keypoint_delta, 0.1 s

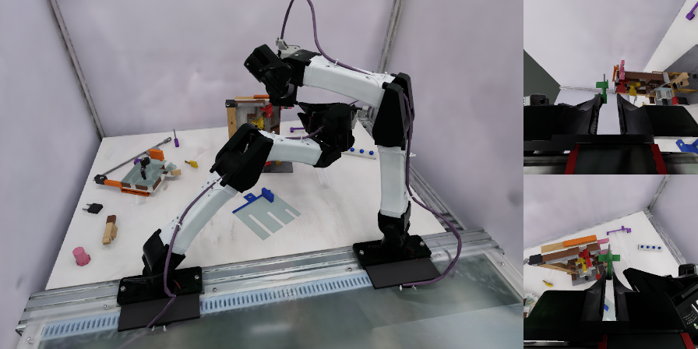R 75 433 881, 21 42 88, 97 -1 -22, 11. L 129 462 879, -31 -6 95, 3 100 8, 31. Camera 727, 0 63 77, 100 0 0

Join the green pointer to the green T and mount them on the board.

R500500500510500498490500502 L501498498503504501501495500
